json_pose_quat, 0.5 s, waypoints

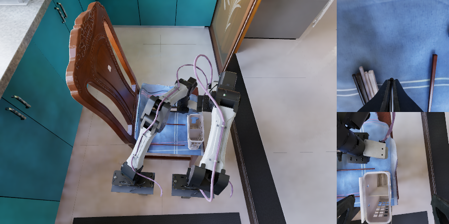R 282 -201 311, 46 -1 -89, -3 -100 0, 90. L 398 -93 50, -1 -6 -100, -100 8 1, 4. Camera -140 -36 970, 50 3 -87, 6 -100 0
{"right": {"position": [0.282, -0.201, 0.311], "rotation": [0.002, 0.971, -0.013, 0.239], "gripper": 0.090}, "left": {"position": [0.398, -0.093, 0.050], "rotation": [0.024, 0.677, -0.735, 0.016], "gripper": 0.004}}

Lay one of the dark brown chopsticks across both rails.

{"left": {"position": [0.415, -0.058, 0.068], "rotation": [0.019, 0.864, -0.502, 0.017], "gripper": 0.000}}
